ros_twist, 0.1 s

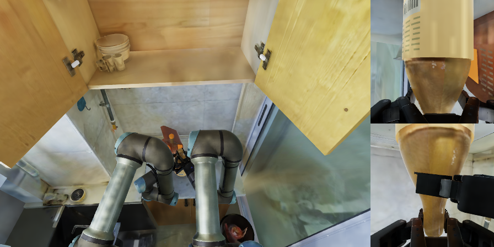R 564 16 223, 91 41 0, -41 91 0, 33. L 563 9 162, 63 -77 -12, 77 63 -1, 73. Camera -50 -8 1123, 69 -2 -73, -5 -100 -3

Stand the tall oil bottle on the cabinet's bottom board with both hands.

right_twist: {linear: {x: -0.001, y: 0.001, z: 0.096}, angular: {x: 0.01, y: 0.07, z: 0.01}}
right_gripper: {position: 0.000}
left_twist: {linear: {x: 0.000, y: 0.006, z: 0.082}, angular: {x: 0.01, y: 0.02, z: 0.02}}
left_gripper: {position: 0.034}
